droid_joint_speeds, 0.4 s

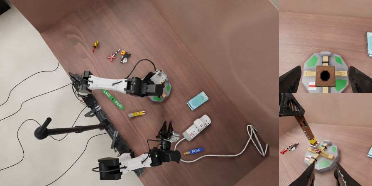R joints -27 67 33 2 -71 -11, 309 -225 223, 68 71 -19, 63 -70 -34, 24. L joints -43 109 109 -56 -32 -37, 413 4 268, 71 8 -70, 10 -99 -1, 66. Camera 181 -132 1406, 8 12 -99, 81 -58 0

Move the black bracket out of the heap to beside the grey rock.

[0.00, 0.00, 0.00, 0.00, 0.00, 0.00, 0.75, -0.07, -0.04, 0.15, -0.17, -0.02, -0.07, 0.31]
